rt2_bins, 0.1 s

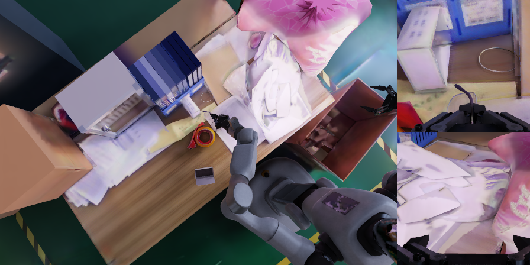R 299 -466 255, 75 31 -58, 39 -92 1, 102. L 700 121 25, 73 13 -67, 1 -98 -17, 4. Camera 563 300 1390, 7 -4 -100, -62 -79 -1

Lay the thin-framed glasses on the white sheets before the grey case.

0 128 128 128 128 128 128 0 128 128 128 128 128 128 255
